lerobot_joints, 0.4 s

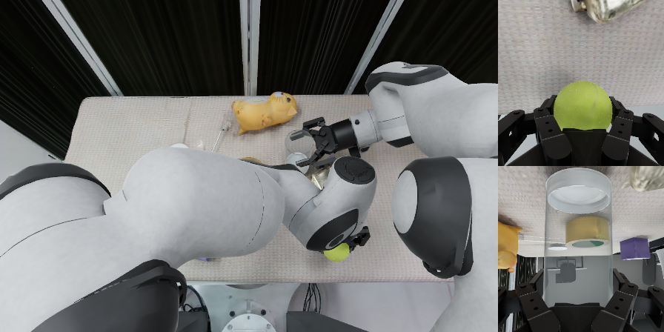R joints 0 34 -12 -112 65 95 -13, 530 -139 118, -15 90 -41, -99 -14 4, 72. L joints -13 30 -41 -125 2 144 -98, 272 -229 76, -29 -14 -95, 2 -99 14, 58. Camera 179 1 848, 38 -1 -92, 0 -100 1
{"right_j1.pos": -0.2, "right_j2.pos": 34.4, "right_j3.pos": -11.6, "right_j4.pos": -112.1, "right_j5.pos": 65.4, "right_j6.pos": 95.0, "right_j7.pos": -12.8, "right_grip.pos": 85, "left_j1.pos": -13.3, "left_j2.pos": 29.8, "left_j3.pos": -41.4, "left_j4.pos": -124.9, "left_j5.pos": 2.0, "left_j6.pos": 144.1, "left_j7.pos": -98.2, "left_grip.pos": 69}

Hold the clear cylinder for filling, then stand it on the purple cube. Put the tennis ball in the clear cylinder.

{"right_j1.pos": 6.4, "right_j2.pos": 24.6, "right_j3.pos": -14.7, "right_j4.pos": -116.3, "right_j5.pos": 53.5, "right_j6.pos": 99.9, "right_j7.pos": 1.2, "right_grip.pos": 38, "left_j1.pos": 13.4, "left_j2.pos": 16.6, "left_j3.pos": -63.4, "left_j4.pos": -139.6, "left_j5.pos": -21.7, "left_j6.pos": 152.4, "left_j7.pos": -72.0, "left_grip.pos": 22}
